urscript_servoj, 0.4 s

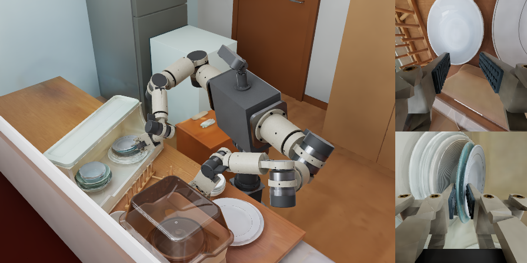R joints 1 110 145 47 -109 100 51, 492 -307 85, 29 -72 -63, 23 -58 78, 14. L joints -46 62 35 -107 64 -42 -90, 427 183 120, 19 -39 -90, -38 82 -43, 40. Base. Head -8 56. Camera 998 1241 1271, -40 -72 -56, -87 49 0
servoj([0.0201, 1.9249, 2.5386, 0.8151, -1.9100, 1.7431, 0.8827]) # right
rq_move(208) # right
servoj([-0.8077, 1.0844, 0.6054, -1.8700, 1.1109, -0.7259, -1.5640]) # left
rq_move(121) # left
set_base([0.000, 0.000, 0.0000])
set_head([-0.1382, 0.9764])

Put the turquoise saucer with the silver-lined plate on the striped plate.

servoj([0.0044, 1.9284, 2.5320, 0.8047, -1.9155, 1.7362, 0.8876]) # right
rq_move(186) # right
rq_move(123) # left
set_base([0.000, 0.000, 0.0001])
set_head([-0.1354, 0.9760])
